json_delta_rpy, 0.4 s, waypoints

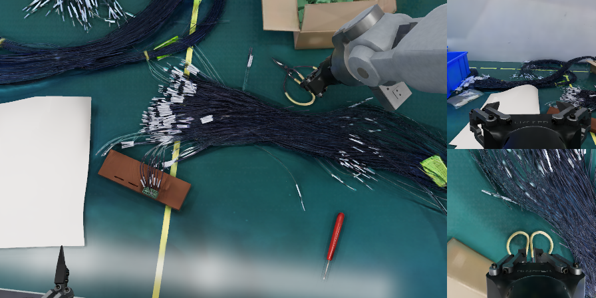R 527 -279 12, 29 18 -94, -53 85 0, 14. L 300 219 166, 95 -16 -28, -16 -99 -1, 102. Camera 139 -37 970, 29 -6 -95, -21 -98 0

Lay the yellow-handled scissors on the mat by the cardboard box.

{"right": {"position": {"x": 1.9, "y": 1.5, "z": -0.6}, "rotation": {"roll": -0.3, "pitch": -0.2, "yaw": -0.6}, "grip": 0.00}}
